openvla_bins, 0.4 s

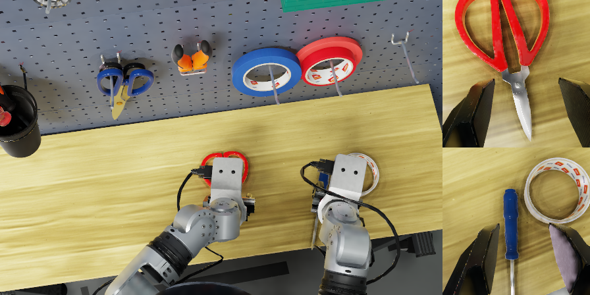R 198 72 1013, 13 -31 94, 97 21 -6, 43. L 19 92 1038, 11 -14 98, 99 5 -10, 54. Camera 1060, 0 -28 -96

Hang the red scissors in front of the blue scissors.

128 128 128 128 128 128 130 128 131 140 126 129 127 143
